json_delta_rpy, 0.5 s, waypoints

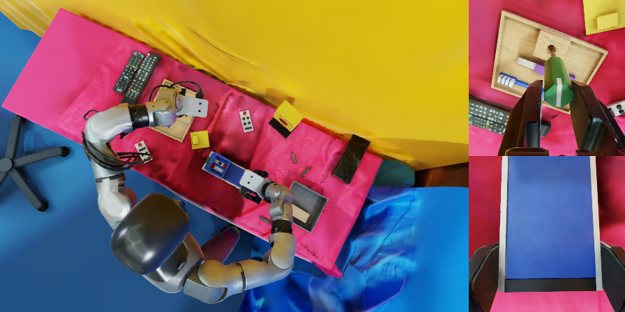R 265 -70 17, -11 57 -81, 99 16 -2, 66. L 301 224 139, 10 4 -99, -85 -52 -11, 20. Camera 184 -74 1131, 11 8 -99, 62 -78 0

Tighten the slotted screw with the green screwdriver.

{"right": {"position": {"x": 0.0, "y": 0.2, "z": 0.1}, "rotation": {"roll": 0.1, "pitch": 0.0, "yaw": 0.1}, "grip": 0.31}, "left": {"position": {"x": -1.3, "y": 3.8, "z": 29.9}, "rotation": {"roll": 0.7, "pitch": 0.5, "yaw": 0.5}, "grip": 0.00}}
